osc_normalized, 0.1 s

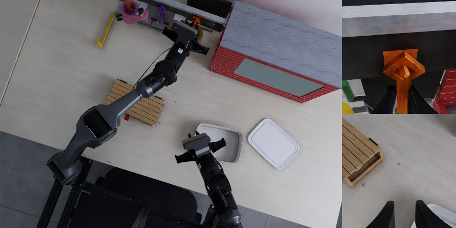R 255 -86 198, 54 45 -71, 64 -77 0, 20. L 602 38 220, 92 -12 -38, -13 -99 0, 11. Camera 180 -35 1232, 12 4 -99, 34 -94 0

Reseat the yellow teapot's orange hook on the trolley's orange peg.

[0.000, 0.000, 0.000, 0.000, 0.000, 0.000, 0.59, -0.002, 0.001, -0.002, 0.000, 0.000, 0.000, 1.00]
